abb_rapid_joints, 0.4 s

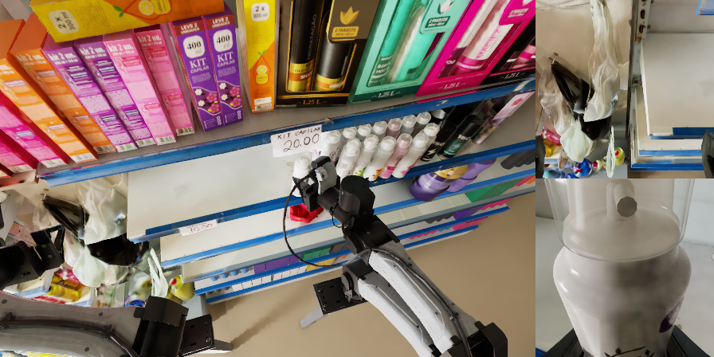R joints 9 36 19 1 -11 -4, 280 -174 104, 91 34 -25, 35 -94 1, 44. L joints 70 65 88 -86 51 56, 190 389 253, 83 0 -56, 1 -100 1, 98. Camera -81 18 707, 53 -14 -84, -25 -97 0
T_ROB_R: MoveAbsJ [8.8,35.8,19.4,1.3,-11.1,-3.8], vmax, fine, tool0;
T_ROB_R: g_MoveTo 43.6;
T_ROB_L: MoveAbsJ [70.1,65.3,88.3,-86.0,51.1,55.9], vmax, fine, tool0;
T_ROB_L: g_MoveTo 98.2;

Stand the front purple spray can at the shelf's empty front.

T_ROB_R: MoveAbsJ [29.5,45.3,20.5,8.1,17.0,4.7], vmax, fine, tool0;
T_ROB_R: g_MoveTo 0.0;
